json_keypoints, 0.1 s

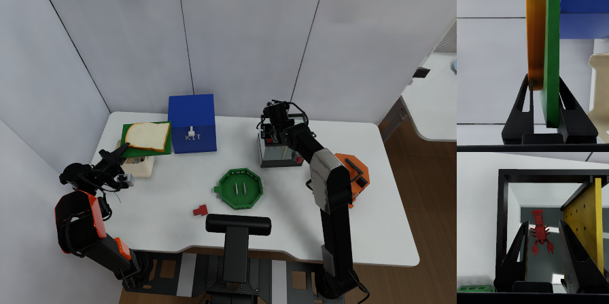R 485 -123 141, 70 8 -71, 12 -99 0, 31. L 327 355 205, 87 -50 0, 0 -1 -100, 18. Camera -150 5 933, 55 3 -84, 6 -100 0
{"right": {"points": [401.0, -132.3, 227.0, 481.6, -97.3, 141.5, 487.5, -147.8, 141.5]}, "left": {"points": [223.1, 415.4, 204.9, 326.9, 355.2, 186.1, 327.1, 355.5, 223.9]}}

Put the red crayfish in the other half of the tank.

{"right": {"points": [400.6, -134.1, 227.8, 481.3, -98.5, 142.4, 487.4, -150.1, 142.5]}, "left": {"points": [223.1, 415.4, 205.2, 326.9, 355.3, 195.1, 327.0, 355.4, 215.1]}}
